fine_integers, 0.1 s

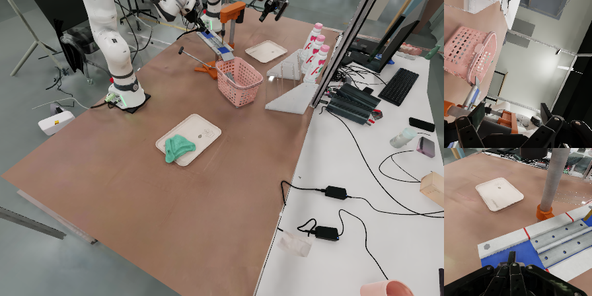R 187 62 219, 58 39 -71, 56 -83 0, 0. L 499 207 353, 1 -100 0, 34 1 94, 88. Camera 845 -1154 858, -22 54 -81, 90 44 5
18714,6179,21880,-26029,-7950,-10651,27,49867,20672,35304,15490,2833,-2631,8800

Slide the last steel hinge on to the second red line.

20515,5692,21781,-25947,-7990,-10668,3,49868,20673,35303,15491,2836,-2632,8800
